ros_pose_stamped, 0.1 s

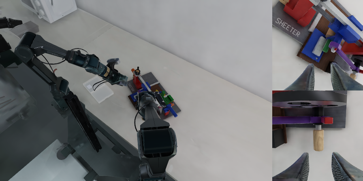R 199 -103 98, 18 12 -98, -34 -92 -17, 31. L 242 88 151, 49 -35 -80, 19 -85 49, 23. Camera -153 -356 907, 44 39 -81, 67 -75 0
right_pose: {position: {x: 0.1994, y: -0.1032, z: 0.0980}, orientation: {x: -0.978, y: 0.179, z: -0.077, w: 0.075}}
right_gripper: {position: 0.0310}
left_pose: {position: {x: 0.2424, y: 0.0879, z: 0.1514}, orientation: {x: 0.936, y: 0.154, z: 0.223, w: 0.223}}
left_gripper: {position: 0.0234}

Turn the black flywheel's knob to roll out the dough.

right_pose: {position: {x: 0.1965, y: -0.1002, z: 0.0948}, orientation: {x: -0.977, y: 0.184, z: -0.071, w: 0.076}}
right_gripper: {position: 0.0321}
left_pose: {position: {x: 0.2506, y: 0.0995, z: 0.1630}, orientation: {x: 0.908, y: 0.216, z: 0.235, w: 0.273}}
left_gripper: {position: 0.0245}
